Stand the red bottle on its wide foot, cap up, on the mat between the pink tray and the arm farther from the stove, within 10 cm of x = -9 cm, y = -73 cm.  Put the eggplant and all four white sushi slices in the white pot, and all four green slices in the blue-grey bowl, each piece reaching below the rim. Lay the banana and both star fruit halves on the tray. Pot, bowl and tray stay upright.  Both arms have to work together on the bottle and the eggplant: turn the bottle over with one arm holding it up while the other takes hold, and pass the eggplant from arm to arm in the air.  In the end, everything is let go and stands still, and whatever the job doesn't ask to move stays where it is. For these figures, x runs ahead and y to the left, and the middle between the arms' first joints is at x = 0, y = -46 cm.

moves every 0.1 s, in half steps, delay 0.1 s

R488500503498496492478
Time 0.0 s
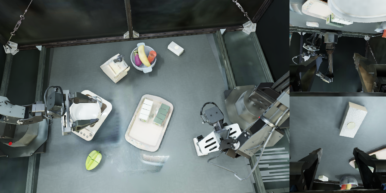C568 R558695291482590539410501456063 L458670306594530518479507598062

R477500507498490486478
R435494522488478470487
R401488533479468459500
R379484557471466463500
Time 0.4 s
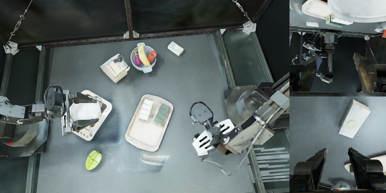C568 R550695295494594534421516441042 L458670306594530518479507598062

R376482569468466473500
R379478585465464487500
R380476598464462495500
R392474610471466505500
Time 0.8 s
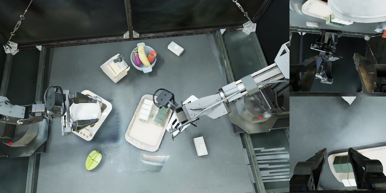C568 R533694307504598517440516422042 L458670306594530518479507598062

R401472615476470509500
R416470617481470516500
R425470623482470519500
R434468637487472524500
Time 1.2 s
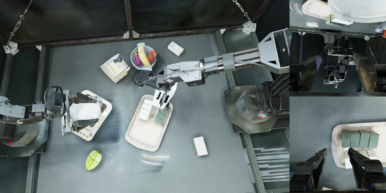C568 R519692327500600503460502408042 L458670306594530518479507598062

R441464647490472527500
R452462648496474529500
R462462646500476529500
R472462643505476529500
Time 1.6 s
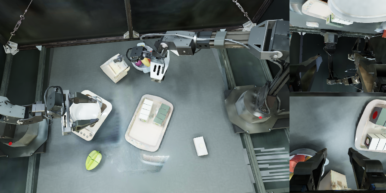C568 R511689352489599495480493402042 L458670306594530518479507598062

R482460645507478530500
R487462614507484523500
R490466582507492519500
R486470542506496513500
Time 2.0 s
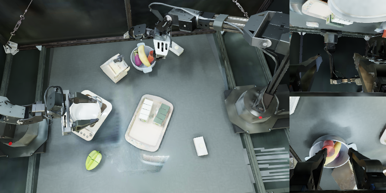C568 R511687374478597495495494400042 L458670306594530518479507598062

R486474518504500509500
R485476509502502508500
R487476510502502508500
R486476509503502507500
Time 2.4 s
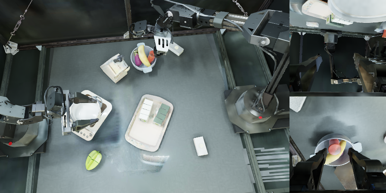C568 R510686376477597495497494400042 L458670306594530518479507598062

R488476508503502507500
R488476508503502507500
R488476508503502507500
R489476510503500507500
R489476510503500507500
R488476508503502507500
R488476508503502507500
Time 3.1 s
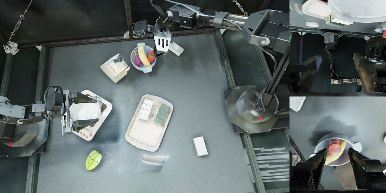C568 R510686376477597495497494400042 L458670306594530518479507598062

R488476508503502507500
R488476508503502507500
R488476508503502507500
R488478508503502507500
R489476510503502507500
R487476510504502509500
R488476508503502507500
R488476508503502507500
R489476505503502507500
R490476507503502507500
R485486511503502507500
R482494513504502509500
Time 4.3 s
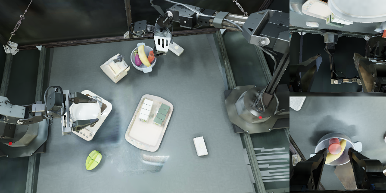C568 R510686376476597495497495400042 L458670306594530518479507598062

R472510515505504511500
R464522517506504513500
R467532513502504510500
R472536506502502508500
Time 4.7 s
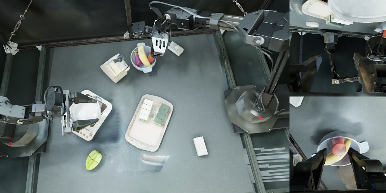C568 R506692379473596498495497400042 L458670306594530518479507598062

R478522499501500506500
R481506498503500505500
R487492500
R489486501501500506500
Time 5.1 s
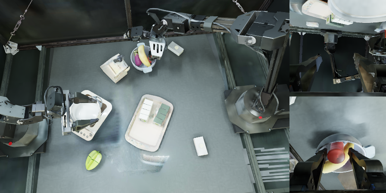C568 R505697379473596498495497400042 L458670306594530518479507598062

R492486502501500506460
R492484502501502506460
R493484503503502505472
R493484503503502505472
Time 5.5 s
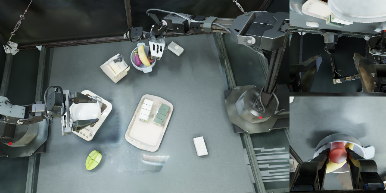C568 R504698379472596498496496400029 L458670306594530518479507598062

R493486503502502504472
R493486503
R494484505
R493480503
R493476503
R497450504
R500422504503502505490
R503390505503504507490 L502500499496498500500
R500364509505504511490 L504498500488498499500
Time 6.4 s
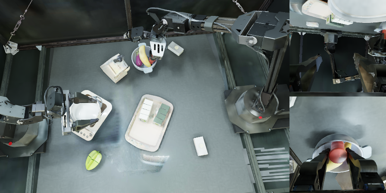C568 R506694378475597496496495400029 L458670306594530518479507597062

R480352500508520521490 L517498499462490500495
R466350494510536531490 L529492500440482499495
R442358474509554547490 L537486503422472499500
R423368452508564560490 L536486507416468500500
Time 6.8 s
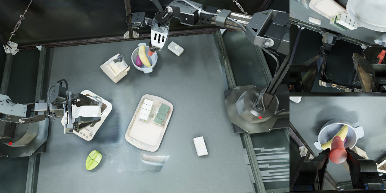C568 R504676377467595502480496402029 L460670305592535516471534589058

R420388429496568572490 L538482511410464500500
R424404414485566582490 L539480517408460501500
R434424405473558588490 L537480522410454502500
R441438402465550591490 L536478525412452501500
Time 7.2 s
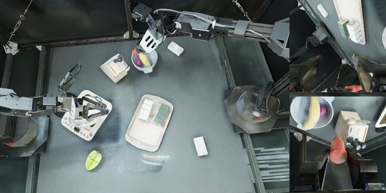C568 R490662362434573519444470423029 L467668307588546515452579538058

R456460401458536586490 L532476527414450500500
R464474400458524579490 L527478529417448501500
R481492403451516574490 L523476535417442501500
R491504400447508571490 L521474541419438502500
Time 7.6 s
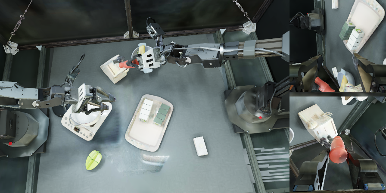C568 R484662346414547520450431447029 L471666311583554515449584481058

R503516408455496559490 L520472548424434502500
R512522417460492547490 L516474552428432503500
R509512449477494531490 L509474553435434502500
R507502472489496518490 L507476552441436501500
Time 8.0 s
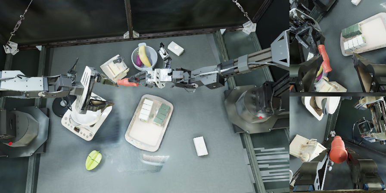C568 R485667331403522511476407472029 L474662318575564518470557424058

R502492490496498511490 L502480543455448499500
R499488498499500507490 L502482532469462499500
R497488499 L502486519484480499500
R497488499 L501488513495492498500
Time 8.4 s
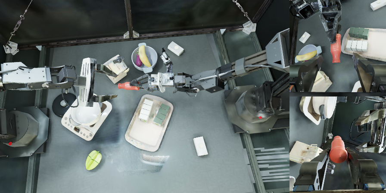C568 R486668329402518509480405475029 L474660324569569521495533406058

R497488499 L503488505
R499486498 L503488505
R499486498 L502490504
R499486498 L502490504
R497486499 L502490504
R497486499 L502490504
R497486499 L502488504
R497486499 L502490504
R497486499 L502490504
R497486499 L504490503
R497486499 L502490504
R497486499 L502490504
R497486499 L502490504
R497486499 L501492502
R497486499 L503492501
R497488499 L503492501
R497490499 L508500503
R500494500501500502490 L512510503
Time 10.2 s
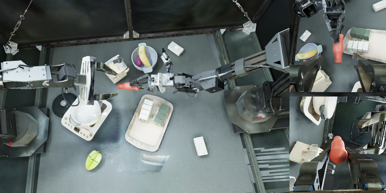C568 R486669329402518509480405475029 L475660325569570522497532405058

R500490500 L528524507500502500500
R500492500 L540538510
R497488499 L548542513
R497486499 L548544513
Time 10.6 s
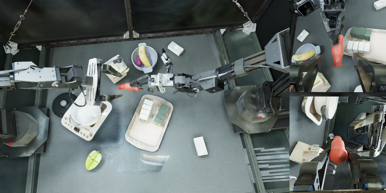C568 R486669329402519509479405476029 L479666327568570521497531405058

R497486499 L538530511504500498460
R497486499 L528518507504502498460
R497486499 L517504503503502496460
R497486499 L511496499501502497474
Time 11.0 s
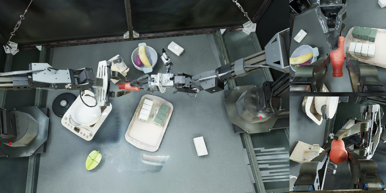C568 R487670329402520510479405476029 L484672329568570522497532405027

R495480498501498506490 L509492500501502497474
R495480498501498506490 L506492499501500497474
R494478496501500506490 L506490499
R494478496501500506490 L506490499
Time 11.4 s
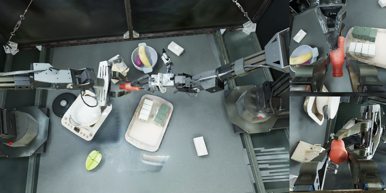C568 R487670330403520509478405476029 L485673329568571521497532405027

R494478496501500506490 L506490499
R493478494501498506490 L506490499
R494480496501498506526 L506488499
R494478496501500506526 L506488499
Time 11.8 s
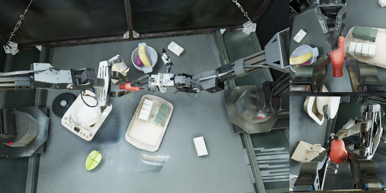C568 R487670330403520510478405476030 L485673329567571522497532405027

R494478496502500508522 L507488497
R494478496501498506505 L505490497
R494478501503498505500 L505492497
R494480501503500505500 L503492496
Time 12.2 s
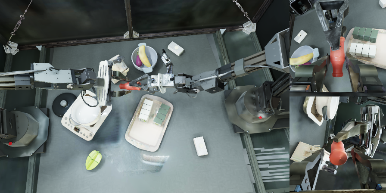C568 R487670329402520509478405476053 L485672329568570522497532405027

R495480503501502506500 L503494496
R505476502501500506500 L503496496
R515472500503500507500 L503494496
R549466497503500507500 L503494496
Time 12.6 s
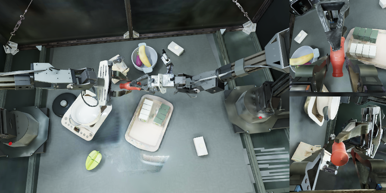C568 R487670329403521509478405476053 L485672329568570522497532405027

R574460494502500508500 L503494496
R564456510504504500500 L503496496
R541458523509506491500 L503494496
R499464555514510474500 L503494496
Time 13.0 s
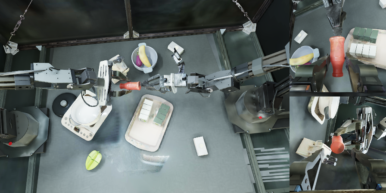C568 R498667328403522509476406475053 L485672329568570522497532405027

R465468581517512461500 L503494496
R447470604518512449500 L508496494504508500490
R444476612517508441500 L515496495510512502490
R458500619511502433500 L543498489529534506490
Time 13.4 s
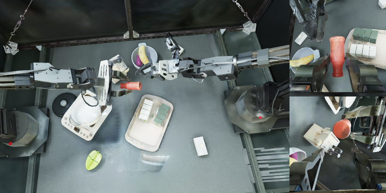C568 R493666341414547518450420468053 L486672329569569522495534406027

R471512622505498429500 L567500482548554508490
R488530620495492427500 L589500474564568510490
R502544618489486425500 L599502471570574509490
R523560611480478430500 L602506468575578509490
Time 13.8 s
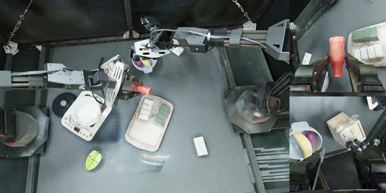C568 R490674361444582516420453463053 L498672326571567520464559428027

R537570602473474433500 L601510466575578509490
R536554578473478453500 L596510464573574505490
R530536554478484468500 L592512461571570505490
R512506530488492488500 L591512459573570501490
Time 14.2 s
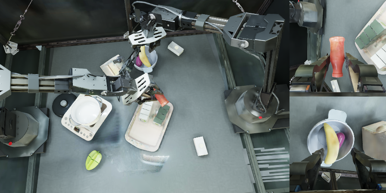C568 R497689377481598496413481455053 L515676320575564515437577486027

R496486515 L592516455578572501490
R489474510 L592518450581574499490
R488472508503500507500 L590518447583574499490
R488474508503500507500 L588520443582572497490
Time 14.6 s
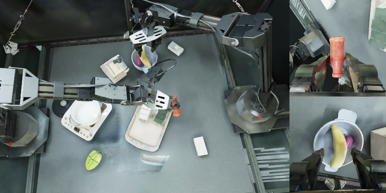C568 R499692378487599490413484453053 L530681313579560510444565551027

R486474509503500507500 L586518442583570494490
R486472509504500509500 L580518440583568492490
R488472508503502507500 L576518440582566490490
R488470508504500509500 L558510453562550491490
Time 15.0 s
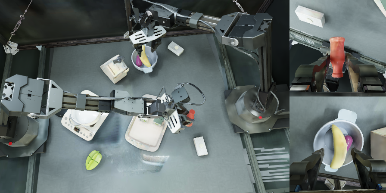C568 R499692378487599490413484453053 L544688304583556505478525594027

R488470508504500509500 L543498464542534491490
R489472510503500507500 L526484481521516492490
R489472510503502507500 L514480496508506494490
R488472508503502507500 L507476501504502494490
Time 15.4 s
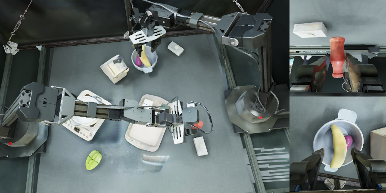C568 R499692378487599490413484453053 L550692298584554501497502600027

R489472510503502507500 L505476502
R488472508503502507500 L505476502
R488472508504502509500 L505474502
R486472509504502509500 L505474502
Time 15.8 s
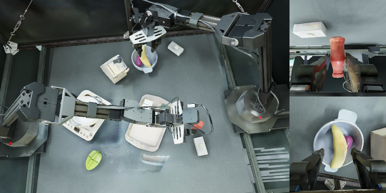C568 R499692378487599490413484453053 L550692298584554501498501600027

R488472508503502507500 L505478502
R488470508503500507500 L505474502
R488472508503500507500 L505474502
R489472510504502509500 L505474502
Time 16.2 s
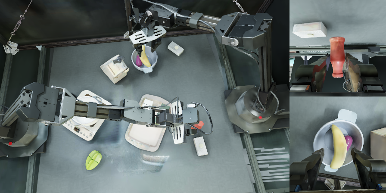C568 R499692378487599490413484453053 L551692298584554501498501600027

R489472510503502507500 L504476500
R489472510503502507500 L506474504
R490472507503502507500 L504476500
R489472510503502507500 L503478501
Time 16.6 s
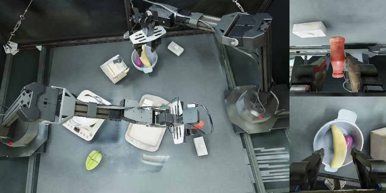C568 R499692378487599490413484453053 L551692298584554501498500600027

R489472510504502509500 L503478501
R489472510503500507500 L503478501
R488472508503502507500 L504480500
R489472510503502507500 L504480500
R489472510504502509500 L503480501
R489472510504502509500 L504478503
R489472510504502509500 L503478501
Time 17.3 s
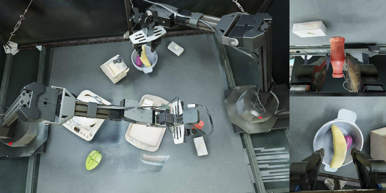C568 R499692378487599490413484453053 L551692298585553501498500600027

R491472509503502507500 L503480501
R490472507503502507500 L503478501
R492478506503502505500 L503492501
R492482506503500505500 L503506501
R486492507504502509500 L502530504
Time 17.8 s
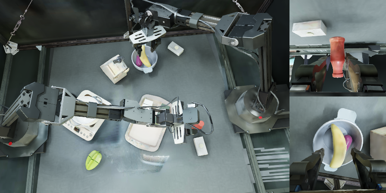C568 R499692378487599490413484453053 L551692298585552501498500600027

R478502510505502511500 L503544505
R476516509505502511500 L499546507499498498490
R478526504504502509500 L497540508
R480518500503500507460 L496520506
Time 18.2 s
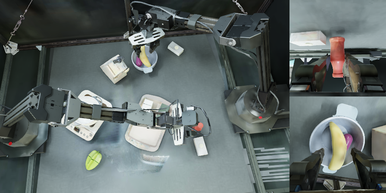C568 R497697379485598492413483454053 L552699298586552501499500600027

R484506499503500507460 L494514505
R488492499503500505460 L494506507500498500537
R489488501503500505469 L494502507499498498537
R489488501503500505469 L494500507500498500531
